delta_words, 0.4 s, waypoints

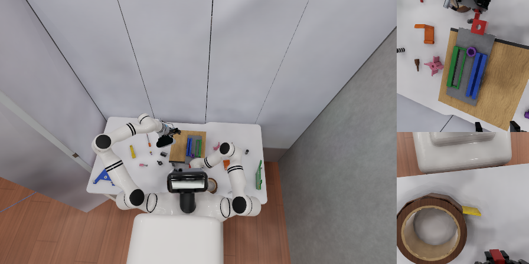R -3 1400 429, -1 99 15, -99 -3 14, 14. L -133 1141 615, 32 90 29, -91 37 -17, 41. Camera 1465, 0 88 48, 100 0 0

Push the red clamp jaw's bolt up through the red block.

R left 35 down 8 away 18 tipaway 6 ccw 4 tipright 2 close 14 L right 0 tipaway 0 open 1
